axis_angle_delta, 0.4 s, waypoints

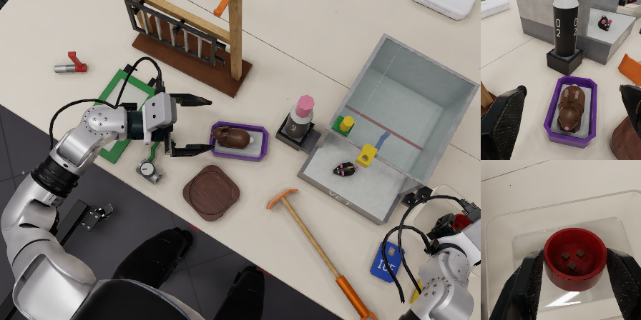R 402 -331 63, 68 -24 -70, -34 -94 -1, 50. L 322 142 104, 58 -77 -26, -80 -60 0, 77. Camera 145 -36 849, 20 12 -97, 52 -85 0

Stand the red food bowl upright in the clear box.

right position: 0.3 -0.3 -1.5; rotation: -0.96 0.07 -0.26 0.6; gripper: 0.9
left position: 0.0 0.0 0.0; rotation: 0.34 -0.58 0.74 0.1; gripper: 7.6
